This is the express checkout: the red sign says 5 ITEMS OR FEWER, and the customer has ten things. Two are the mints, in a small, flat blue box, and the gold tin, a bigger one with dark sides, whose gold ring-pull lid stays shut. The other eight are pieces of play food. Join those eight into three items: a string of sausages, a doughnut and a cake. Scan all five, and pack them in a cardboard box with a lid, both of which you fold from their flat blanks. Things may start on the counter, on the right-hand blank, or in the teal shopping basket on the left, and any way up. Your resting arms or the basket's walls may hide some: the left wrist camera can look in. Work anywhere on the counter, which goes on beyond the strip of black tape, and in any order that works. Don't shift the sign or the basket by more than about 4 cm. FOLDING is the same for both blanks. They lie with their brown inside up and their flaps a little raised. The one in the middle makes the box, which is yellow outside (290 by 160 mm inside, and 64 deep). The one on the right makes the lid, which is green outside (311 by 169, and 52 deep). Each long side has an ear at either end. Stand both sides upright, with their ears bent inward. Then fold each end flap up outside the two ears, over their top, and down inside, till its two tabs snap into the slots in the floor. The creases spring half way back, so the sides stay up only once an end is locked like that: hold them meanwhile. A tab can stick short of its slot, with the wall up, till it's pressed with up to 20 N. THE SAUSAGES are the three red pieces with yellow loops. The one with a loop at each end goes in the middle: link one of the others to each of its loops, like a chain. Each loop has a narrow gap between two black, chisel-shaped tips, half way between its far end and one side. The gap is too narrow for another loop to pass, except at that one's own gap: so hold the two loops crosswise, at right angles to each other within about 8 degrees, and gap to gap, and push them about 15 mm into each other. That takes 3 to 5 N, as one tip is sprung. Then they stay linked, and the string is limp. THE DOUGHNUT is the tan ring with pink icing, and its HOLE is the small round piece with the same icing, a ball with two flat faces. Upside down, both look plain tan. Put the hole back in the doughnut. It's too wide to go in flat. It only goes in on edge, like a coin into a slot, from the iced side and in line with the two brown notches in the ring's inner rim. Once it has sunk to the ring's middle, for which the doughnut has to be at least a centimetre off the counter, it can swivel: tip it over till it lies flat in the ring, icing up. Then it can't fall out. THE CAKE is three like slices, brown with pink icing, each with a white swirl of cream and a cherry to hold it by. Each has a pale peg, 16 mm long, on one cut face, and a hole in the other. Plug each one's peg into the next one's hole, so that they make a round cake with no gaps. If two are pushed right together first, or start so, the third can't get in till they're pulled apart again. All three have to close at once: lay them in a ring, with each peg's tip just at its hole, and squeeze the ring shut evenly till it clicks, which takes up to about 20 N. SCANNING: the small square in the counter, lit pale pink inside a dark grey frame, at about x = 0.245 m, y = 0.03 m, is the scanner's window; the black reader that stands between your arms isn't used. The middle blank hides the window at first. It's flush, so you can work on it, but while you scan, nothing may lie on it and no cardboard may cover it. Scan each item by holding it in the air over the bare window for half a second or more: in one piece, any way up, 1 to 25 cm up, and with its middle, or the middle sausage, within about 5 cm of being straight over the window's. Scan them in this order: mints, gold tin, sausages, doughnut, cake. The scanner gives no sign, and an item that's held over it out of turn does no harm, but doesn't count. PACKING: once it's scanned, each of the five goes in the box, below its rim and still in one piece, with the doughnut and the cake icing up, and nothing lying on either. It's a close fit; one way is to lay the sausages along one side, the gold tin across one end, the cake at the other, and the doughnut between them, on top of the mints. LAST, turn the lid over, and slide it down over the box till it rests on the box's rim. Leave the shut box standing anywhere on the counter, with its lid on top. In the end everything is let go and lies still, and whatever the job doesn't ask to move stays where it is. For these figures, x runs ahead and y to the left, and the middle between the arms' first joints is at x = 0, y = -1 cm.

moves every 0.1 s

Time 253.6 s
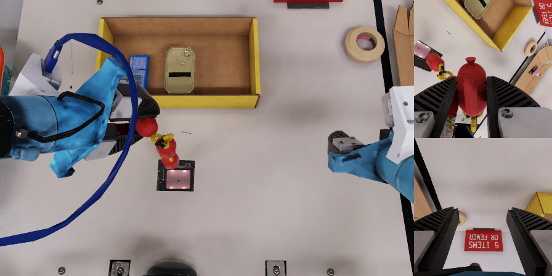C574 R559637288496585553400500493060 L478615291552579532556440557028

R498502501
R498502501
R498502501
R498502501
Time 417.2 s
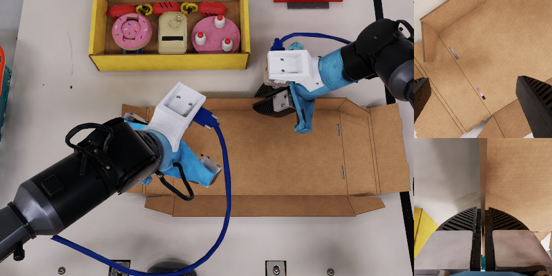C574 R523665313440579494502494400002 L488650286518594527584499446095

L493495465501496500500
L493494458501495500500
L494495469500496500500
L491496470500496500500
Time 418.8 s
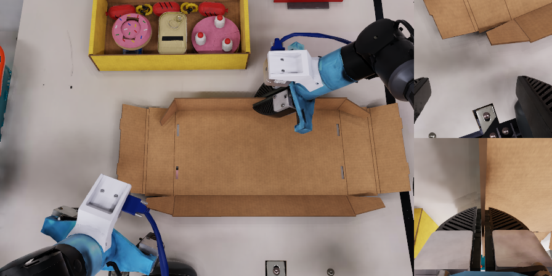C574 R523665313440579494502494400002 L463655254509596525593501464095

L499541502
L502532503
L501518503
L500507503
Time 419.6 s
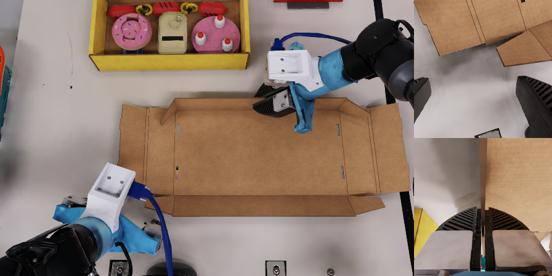C574 R523665313440579494502494400002 L464663260509596525594500466095

L503496515
L502497514501501500500
L502496514
L502497512502501500500
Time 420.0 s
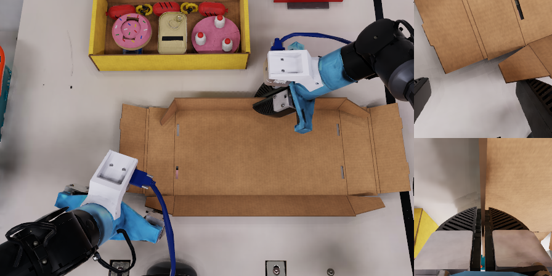C574 R523665313440580495502495400002 L464661264509596526593500464095

L502497511
L502497511502499499500
L502496512503499499500
R500500498 L503496513503499498500
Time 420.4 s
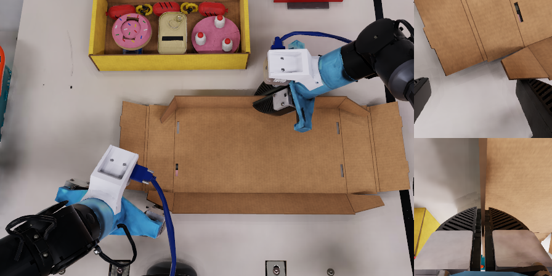C574 R523665314440580496501496400002 L464661266509596526593501464095

R500500497 L503496511503500498500
R500500497 L503497510
R500500497 L504498508
R500500497 L504498507
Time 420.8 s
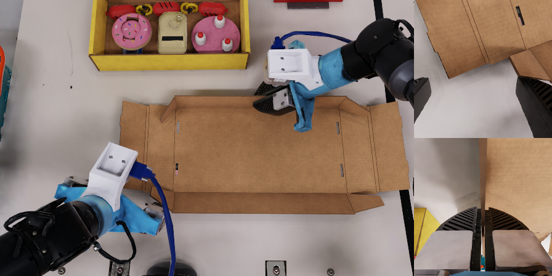C574 R523665314440580496501496400002 L464661267509596527593501464095

R500500497 L504498507
R500500497 L504498507
R500500497 L504498507
R500500497 L504498507
R500500498 L504498507
R500500498 L503498505
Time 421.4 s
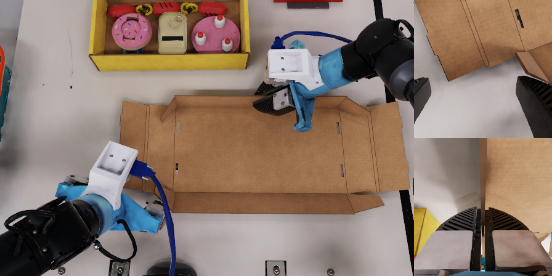C574 R523665314440580496501496400002 L465660268510596528593500464095

R499500498 L502498504
R499500498 L501499502
R499500498 L501499501
R499500498
R499500498
R499500498
R500500498
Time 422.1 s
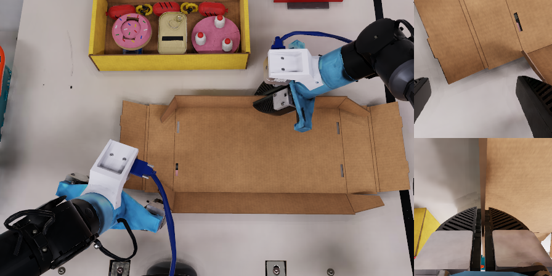C574 R523665314440580496501495400002 L465660269511595528593500464095

hold
hold
hold
R499500498
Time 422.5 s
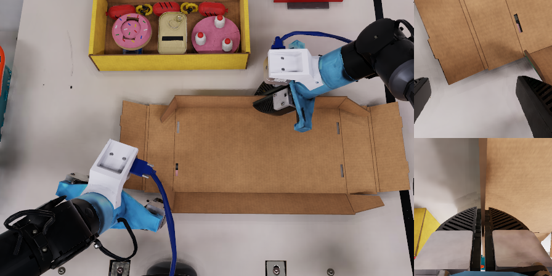C574 R523665314440580496501495400002 L465660269511595529594500465095

L500501499500506496500
L500501497500513491500
L500502494501519488500
L500503491501521487500
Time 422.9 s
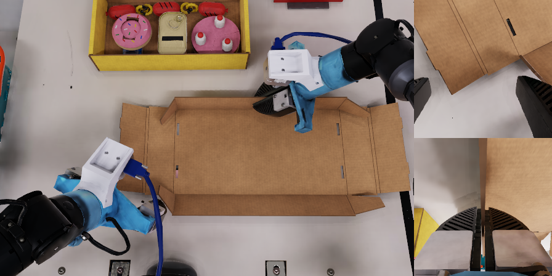C574 R523665313440580495501494400002 L465660269524593527588492453095

L500503489502522487500
L500503489502523487500
L502502489504523487500
L504502489504523487500
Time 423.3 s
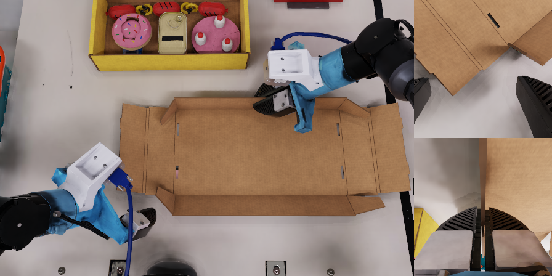C574 R523665313440580495501494400002 L465661268543588523573482434095

L509503489502516490500
L515505488499510493500
L518507487496504496500
L519508488495503497500
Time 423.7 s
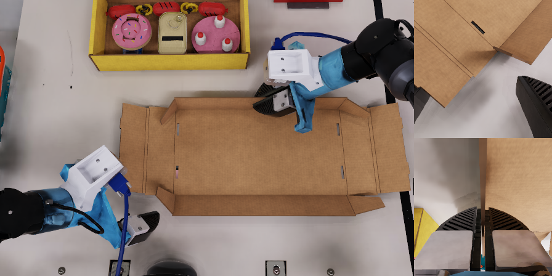C574 R523665313440580495501494400002 L468661267551584520565478427095

L513506489496502498500
L508504491497501498500
L509498492502501503500
L513493492506501508500
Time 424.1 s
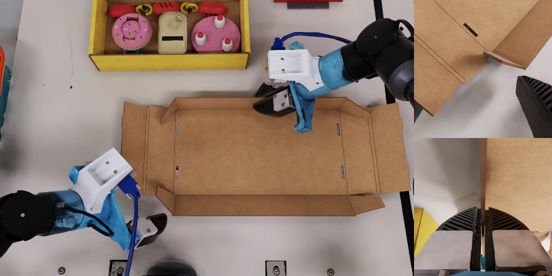C574 R523665313440580495501494400002 L471662266549585520565480427095

L512493494508500512500
L508493497510500515500
L505495498510500517500
L504496498510500518500
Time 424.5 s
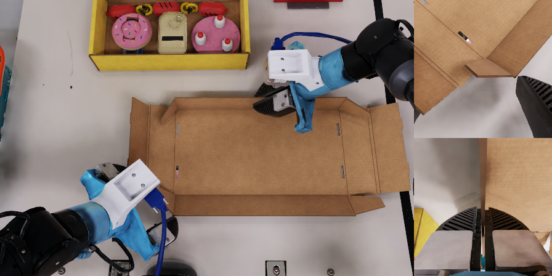C574 R523665313440580495501494400002 L475660266535589531566500425095

L502500499508498519500
L500503499508497521500
L500503499508497521500
L500502501509496521500
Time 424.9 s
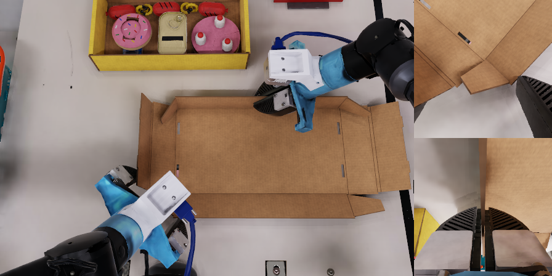C574 R523665314440580495501495400002 L477660266515591539565521427095

L500502503509496521500
L500502503509497521500
L497500511503494513500
L494498518497490504500
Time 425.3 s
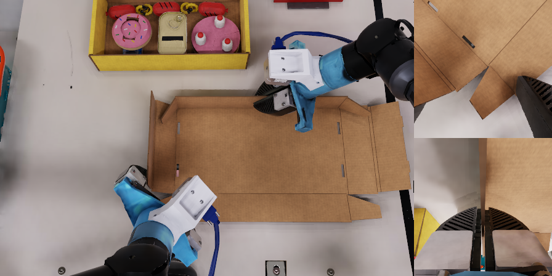C574 R523665314440580496501495400002 L479660267499589546563537431096

L495495522491491495500
L495495520487494491500
L498497522486498489500
L500497525487501488500
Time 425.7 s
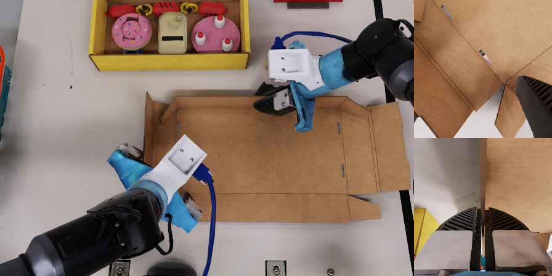C574 R523665314440580496501495400002 L479659277504594535573521435096

L507495516494502495500
L513496505500502502500
L517498496503501507500
L519498495505501509500
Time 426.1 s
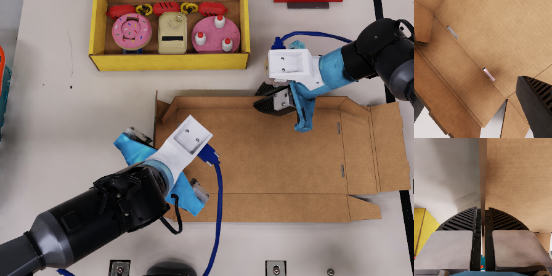C574 R523665314440580496501495400002 L482657281506594534573519435096

L520499494505501508500
L520499494504501507500
L520501494502501504500
L520503494
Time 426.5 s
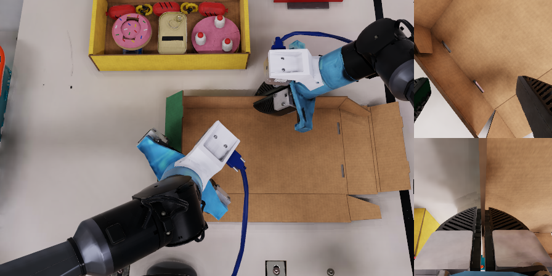C574 R523665314440580496501495400002 L491656282500592540572528436096

L517505491495501497500
L515508489490502493500
L507505488487506491494
L501503487486511489494
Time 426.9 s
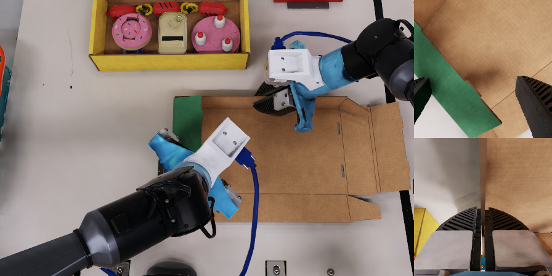C574 R523665314440580495501495400002 L495656281509594533571518432093

L496500486486513489500
L495500484486515488500
L494500483486516489500
L494500482485516489500
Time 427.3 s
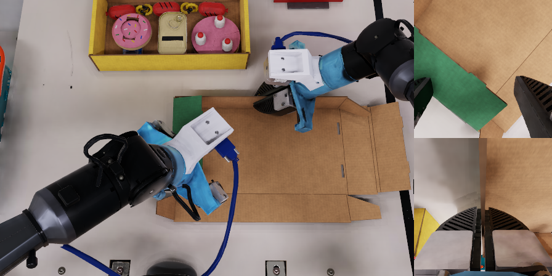C574 R523665314440580495501495400002 L494653280524595521564500423091

L492503485488519493468
L490505487491522497468
L489507486492524500481
L485511486492525502495
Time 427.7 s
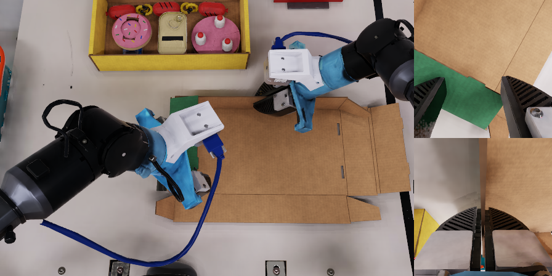C574 R523665314440580495501494400002 L493650280537593508545490411060

L484512488492526503500
L484513488493525504500
L488512488493519503500
L492508491499510503476
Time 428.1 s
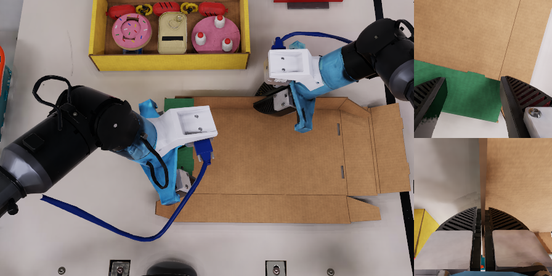C574 R523665314440580495501494400002 L489652280535594498524489404053

L494509495504503504476
L495509494503500504486
L495509494505499504500
L494509496507499504500
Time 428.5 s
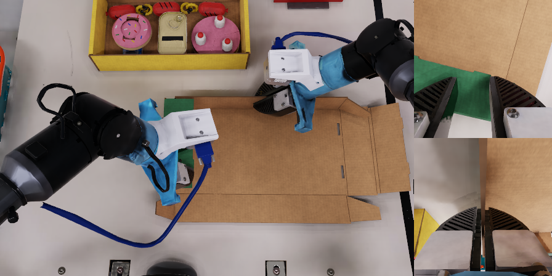C574 R523665314440580495501494400002 L489653282533594505525497403034

L494508495505499504500
L494507494502500503500
L494507493
L494506492498501502500
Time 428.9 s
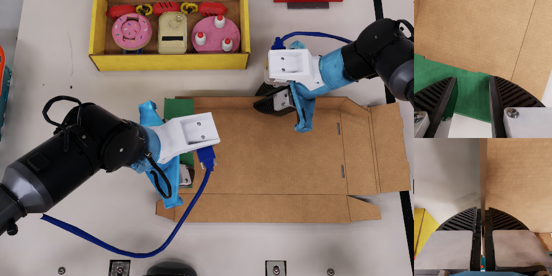C574 R523665314440580495501495400002 L489654282532594510527501404034

L494506492498502502500
L494506492498502502500
L494506492498502502500
L494506492498502502500
L494506492498502502500
L494506492498502502500
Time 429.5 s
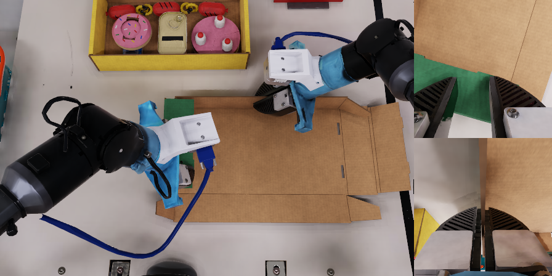C574 R523665314440580495501495400002 L489654282532594511527502404034

L494506492498502502500
L495506492498502502500
L495506491497502503500
L495506492497502503500
L494506492497502503500
L494505492500496504500
L493505492503490505500
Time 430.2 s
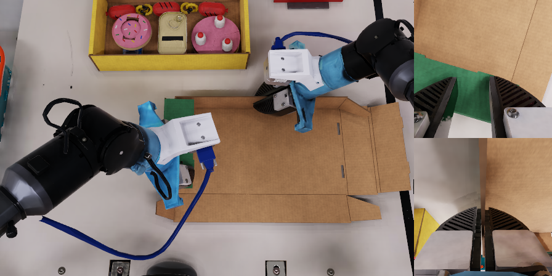C574 R523665314440580495501495400002 L489654282531594513529503404034

L492505492505485506500
L492504492505483506500
L492504492505482506500
L491504493506482506500
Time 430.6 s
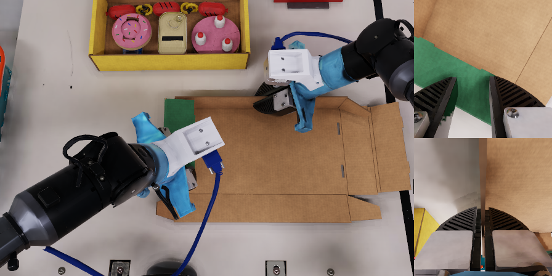C574 R523665314440580495501495400002 L488654282524594524544512411034

L491504493506482505500
L491504493506481505500
L489504494501479503534
L486505494497477501534
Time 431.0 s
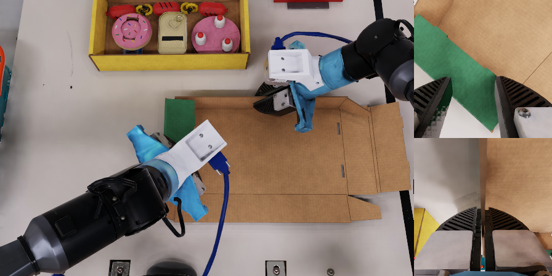C574 R523665314440580495501495400002 L487654282514592537564520426055

L484506494493476500521
L485506493492476499500
L486505494492476498500
L486505494492475498500
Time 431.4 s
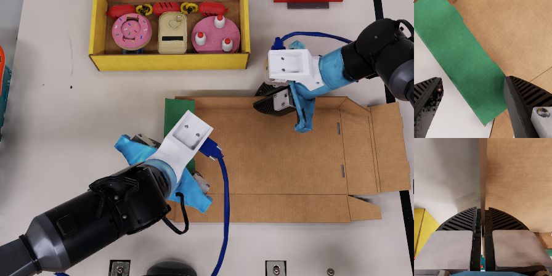C574 R523665314440580495501495400002 L485654281509593535581513443067

L486505494492474498500
L485505495492474498500
L488507494490480493500
L491508494488486488500
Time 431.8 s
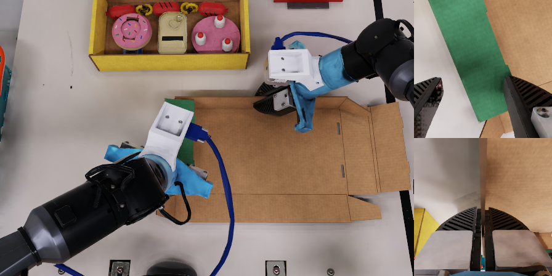C574 R523665314440580495501495400002 L483654282508595530594503465068

L494510493487490484500
L496510492488492482500
L497509492488494481500
L497509491488494481500
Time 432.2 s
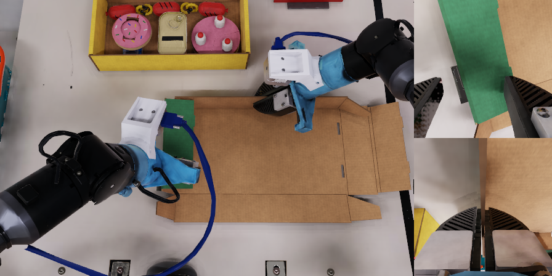C574 R523665314440580495501495400002 L482656281526595520595479477068

L504507491489496483467
L511504491489497484467
L515503491490498485480
L516504492489498485500
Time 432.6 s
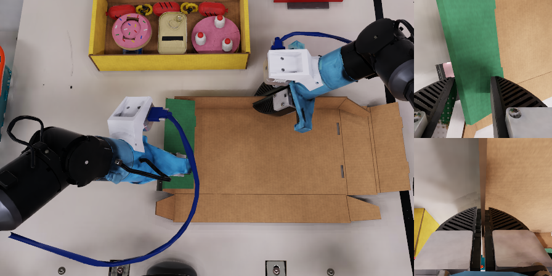C574 R523665314440580495501495400002 L484656281541590513591461484037

L514504492492499489500
L510502493495501494500
L505504495497499505489
L504505496497497513489
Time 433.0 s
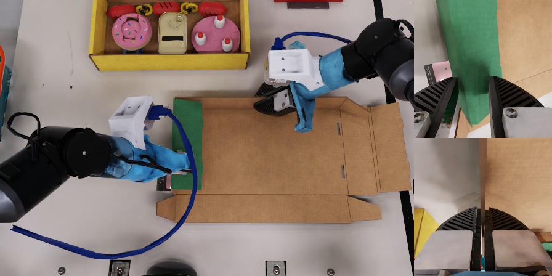C574 R523665314440580495501495400002 L487657281547588510588454488033

L504506497497495519493
L503506498498494521500
L503507499498494522500
L502507500498493522500
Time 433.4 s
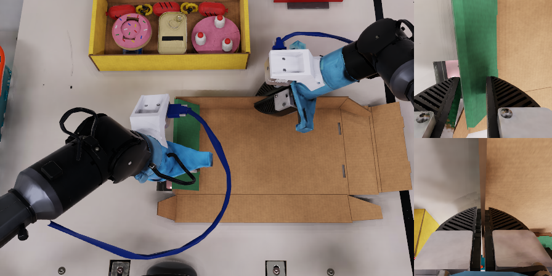C574 R523665314440580495501495400002 L487658282522597511598478496027

L499512504497496518493
L496517509495498513493
R499500500499500500529 L495521511495500511500
R499500500499500500529 L495522512496500512500
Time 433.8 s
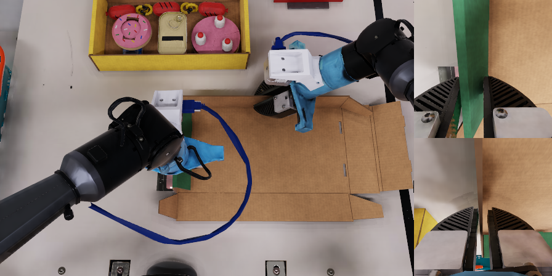C574 R523665314440580495501495400019 L487663284507599508600493499021

R500500500499500500519 L492516507497501509487
R502500501 L488509501497500506488
R503500501 L490504497498500504484
R503500502 L491504497498500503487
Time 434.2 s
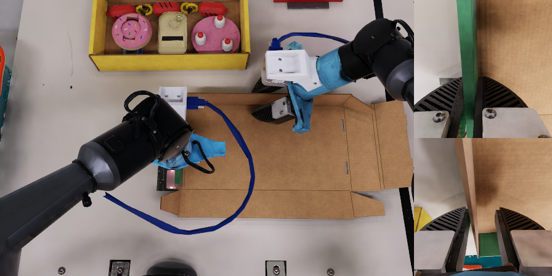C574 R522665313440580494502494400030 L487665286503600507600497498010

R503500502 L492504496498500503491
R503500502 L492504496498500503491
R503500502 L492504496498500503491
R505485502504502500500 L493504496498500503491
R506470502508503500500 L492504496498500503491
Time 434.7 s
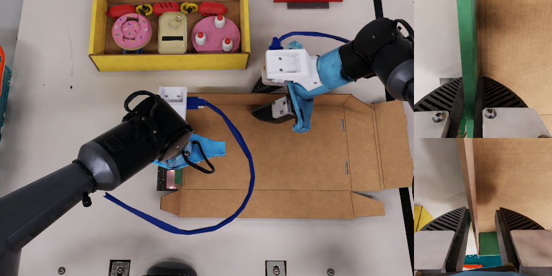C574 R522663313440580496501496400030 L487665286503600507600497498010

R506465502509504501500 L493503496498500503491
R506460502511505501500 L493503496498500503491
R507459501511505501500 L493503496498500503491
R506462502510505501500 L493503496498500503491
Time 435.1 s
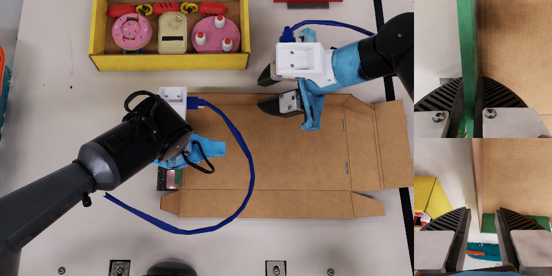C574 R523650314439579507499507400030 L487665286503600507600497498010

R507477504504511498540 L480504497498500503491
R507491503498517496540 L468504498498500502491
R508499504494521495540 L457504498498500503491
R509503504494522493533 L454504498498500502491
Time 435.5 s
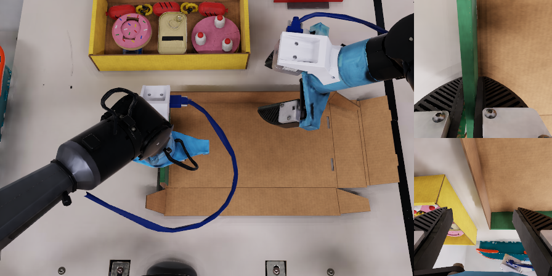C574 R524645314443581513483504402082 L478665287502600507600498500010

R510503505494522493520 L455504497
R510502505494522493508 L456504497
R510501505495522494500 L457503496
R510501505496522494500 L459503496
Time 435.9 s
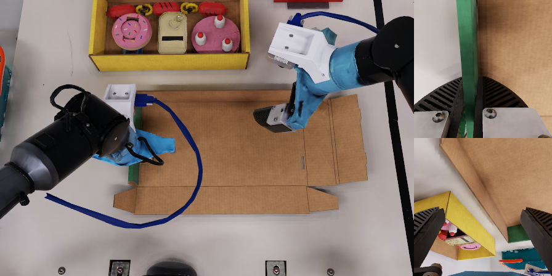C574 R526646313453586518461498408095 L464665288501600507600499500010

R508500505499516495500 L472503495
R508500505499514496500 L475503496
R508500505500513496500 L477502496499501501491
R508500505500514496500 L476503495
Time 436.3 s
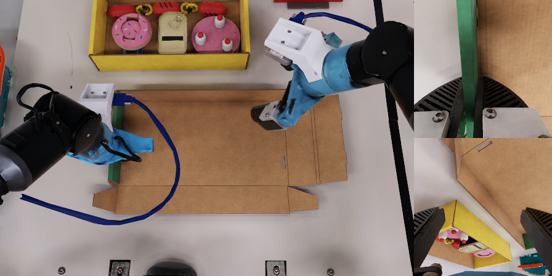C574 R527647313460589520447496415095 L456665288501600507600499500010

R507499505501511497500 L482502495
R507499505500513497500 L489502495
R507500505500517496500 L494502495
R508500506499521495500 L496502495
